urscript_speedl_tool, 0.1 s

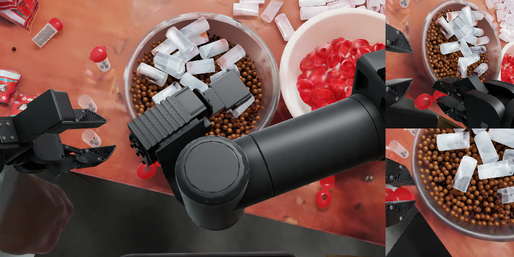R -72 729 151, -14 99 7, 58 14 -81, 25. L -173 685 177, 53 81 27, 35 8 -93, 43. Camera 864, -3 96 27, 100 3 0

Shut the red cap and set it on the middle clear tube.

speedl(in_tool([-0.028, -0.081, 0.013, -0.02, -0.21, 0.39]), a=5) # right
rq_move(212) # right
speedl(in_tool([0.013, 0.078, -0.020, -0.10, -0.07, 0.09]), a=5) # left
rq_move(151) # left
